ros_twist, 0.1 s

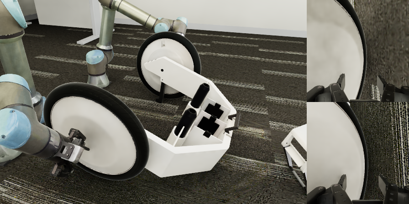R 474 -452 181, 3 59 -81, -4 -81 -59, 64. L 515 438 182, -2 -59 -81, 4 81 -59, 64. Camera 888 -900 707, -30 82 -49, 94 35 0

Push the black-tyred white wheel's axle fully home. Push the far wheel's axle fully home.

right_twist: {linear: {x: 0.000, y: -0.001, z: 0.036}, angular: {x: 0.00, y: 0.00, z: 0.00}}
right_gripper: {position: 0.064}
left_twist: {linear: {x: 0.004, y: -0.002, z: 0.037}, angular: {x: 0.00, y: 0.00, z: 0.00}}
left_gripper: {position: 0.064}
